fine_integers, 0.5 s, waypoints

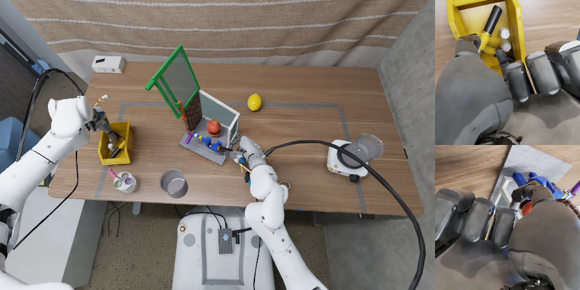R 482 -19 100, 13 59 -80, -79 55 28, 16, tips -51 -150 234, -50 -174 235, -26 -143 137, -5 -145 133, 14 -152 126. L 527 439 108, -46 -4 -88, 64 67 -37, 32, tips -61 148 217, -60 190 218, -29 154 120, -8 155 117, 11 162 110. Camera 146 2 863, 42 2 -91, 2 -100 -2
48199,-1945,9964,-11319,24056,7098,1565,-5107,-14982,23378,-4963,-17393,23483,-2574,-14349,13748,-491,-14541,13349,1444,-15195,12561,52737,43905,10840,-10798,-24712,3133,3160,-6063,14831,21723,-5978,18979,21832,-2906,15378,12028,-812,15532,11743,1149,16150,10987

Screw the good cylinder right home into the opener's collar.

48125,-2046,9786,-11355,23978,7057,2856,-5415,-14408,23589,-5119,-17828,23628,-2575,-14350,13747,-492,-14543,13346,1437,-15209,12549,52735,43872,10805,-10789,-24692,3220,3410,-6046,14885,21711,-5930,18852,21806,-2901,15367,12043,-812,15533,11743,1148,16150,10987
